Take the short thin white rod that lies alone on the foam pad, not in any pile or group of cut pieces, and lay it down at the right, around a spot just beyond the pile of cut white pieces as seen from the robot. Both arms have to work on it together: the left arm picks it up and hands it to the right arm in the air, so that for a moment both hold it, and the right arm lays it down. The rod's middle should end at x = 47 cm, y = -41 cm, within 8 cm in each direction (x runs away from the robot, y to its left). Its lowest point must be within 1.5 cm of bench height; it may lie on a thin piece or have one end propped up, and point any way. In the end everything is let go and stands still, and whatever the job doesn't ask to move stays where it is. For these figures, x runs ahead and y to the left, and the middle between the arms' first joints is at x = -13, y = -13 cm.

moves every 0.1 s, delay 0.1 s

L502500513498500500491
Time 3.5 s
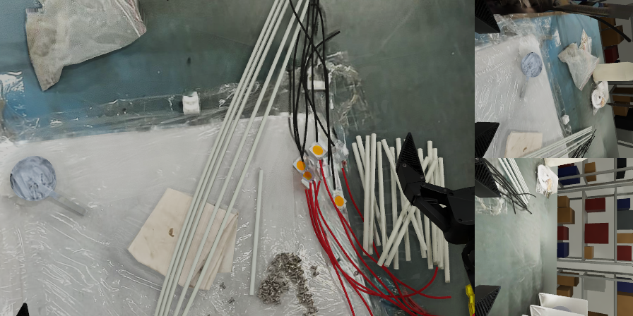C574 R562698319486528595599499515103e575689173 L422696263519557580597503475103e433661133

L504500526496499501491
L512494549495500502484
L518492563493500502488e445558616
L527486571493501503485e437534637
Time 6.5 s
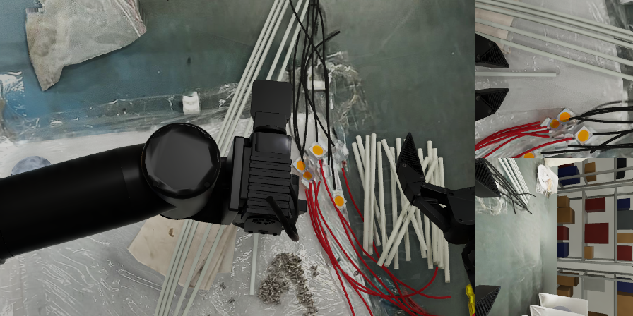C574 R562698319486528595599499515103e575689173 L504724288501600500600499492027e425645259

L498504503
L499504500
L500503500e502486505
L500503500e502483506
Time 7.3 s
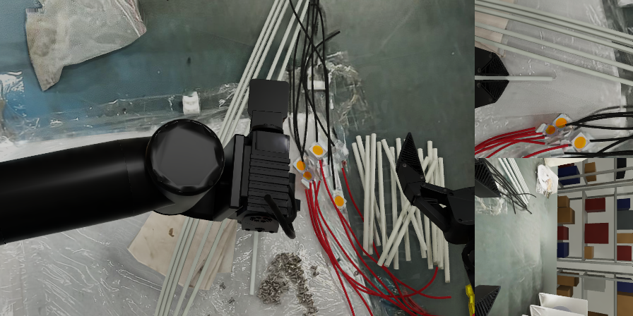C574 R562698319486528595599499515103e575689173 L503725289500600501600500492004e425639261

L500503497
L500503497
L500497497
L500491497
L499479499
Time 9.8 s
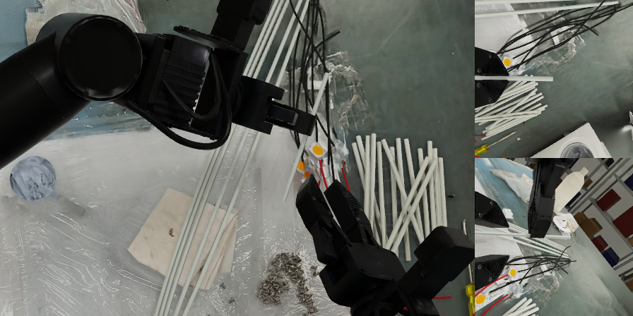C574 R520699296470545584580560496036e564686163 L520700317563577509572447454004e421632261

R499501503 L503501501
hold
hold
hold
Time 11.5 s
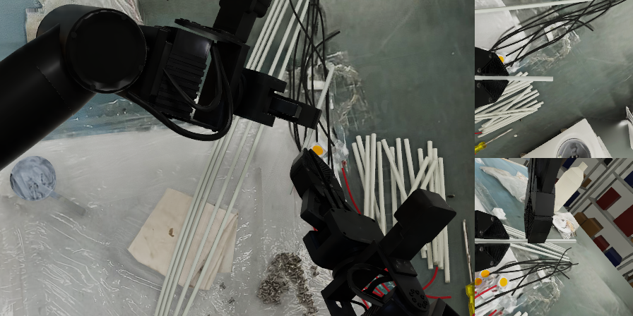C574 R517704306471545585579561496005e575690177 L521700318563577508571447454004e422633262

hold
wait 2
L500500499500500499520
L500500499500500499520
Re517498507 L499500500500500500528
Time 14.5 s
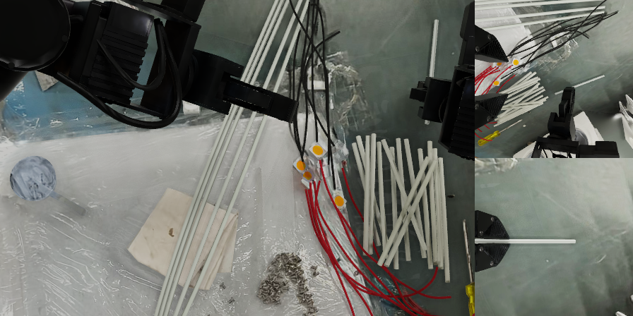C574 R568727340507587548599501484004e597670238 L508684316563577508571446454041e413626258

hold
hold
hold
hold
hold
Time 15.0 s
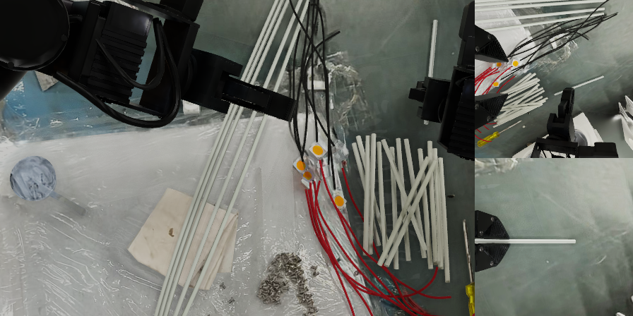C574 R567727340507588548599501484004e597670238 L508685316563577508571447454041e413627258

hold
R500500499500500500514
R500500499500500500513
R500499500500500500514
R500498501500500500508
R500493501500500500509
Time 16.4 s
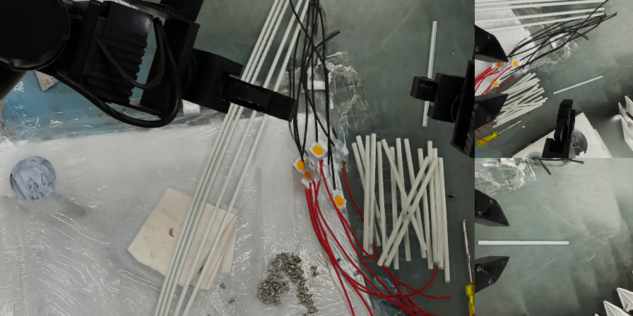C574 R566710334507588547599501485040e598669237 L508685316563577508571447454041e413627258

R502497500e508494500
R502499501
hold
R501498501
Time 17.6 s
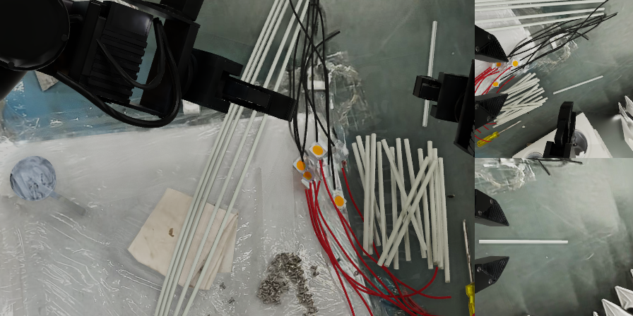C574 R567709334507588548599501485040e600668237 L508685316563577508571447454041e413627258

hold
hold
hold
hold
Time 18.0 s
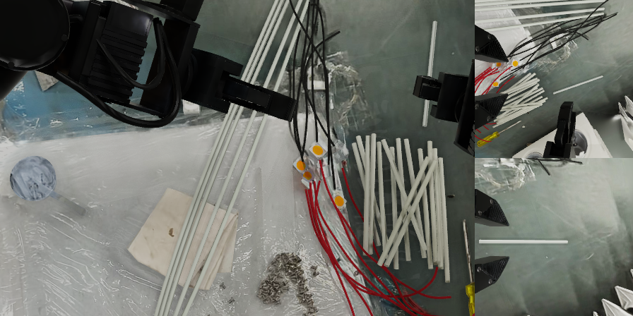C574 R567709334507588548599501485040e600668237 L508685316563577508571447454041e413627258

done
